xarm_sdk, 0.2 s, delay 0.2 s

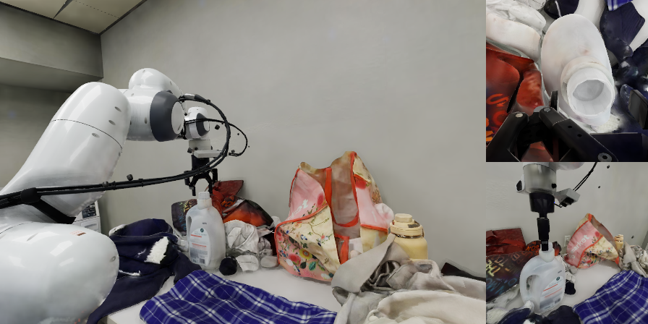R 629 329 296, -1 -1 -100, -96 30 1, 72. Camera -80 -424 445, 80 60 -3, 60 -80 -6
arm.set_servo_cartesian([629.2, 329.3, 295.7, 179.5, -0.6, -107.2])
arm.set_gripper_position(701)

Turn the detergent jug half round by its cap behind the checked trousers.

arm.set_servo_cartesian([630.5, 325.9, 292.0, 180.3, 0.1, -107.4])
arm.set_gripper_position(697)
